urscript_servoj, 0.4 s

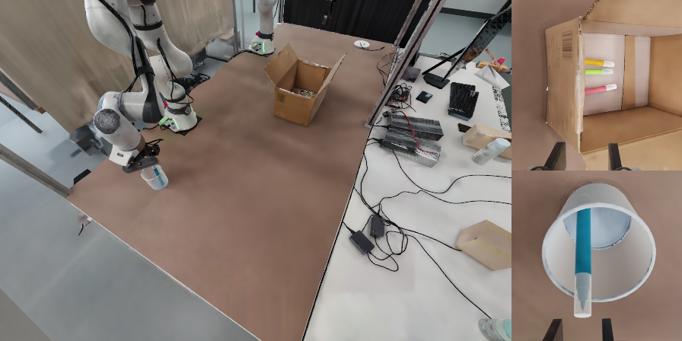R joints -37 0 -26 -139 -11 118 -20, 146 -891 141, -32 21 -92, -58 -82 1, 33. L joints 11 -2 -31 -112 -33 118 -7, 525 222 385, 1 -53 -85, 2 -85 53, 34. Camera 846 -1152 849, -29 50 -82, 87 49 -1
servoj([-0.6411, 0.0038, -0.4451, -2.4194, -0.1968, 2.0623, -0.3418]) # right
rq_move(160) # right
servoj([0.1850, -0.0310, -0.5461, -1.9555, -0.5842, 2.0571, -0.1262]) # left
rq_move(156) # left

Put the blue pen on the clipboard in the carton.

servoj([-0.6414, 0.0470, -0.4483, -2.4245, -0.1683, 2.1150, -0.3667]) # right
rq_move(161) # right
rq_move(155) # left
